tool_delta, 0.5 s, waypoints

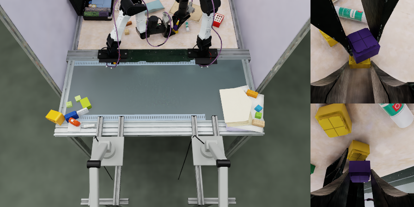R 144 1262 1247, -5 100 -8, 72 -2 -69, 32. L 120 1302 1239, 92 19 35, 35 0 -94, 32. Camera 1318, 0 89 45, 100 1 0

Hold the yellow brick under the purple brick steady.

R502498513500500501488 L500500500501500500488
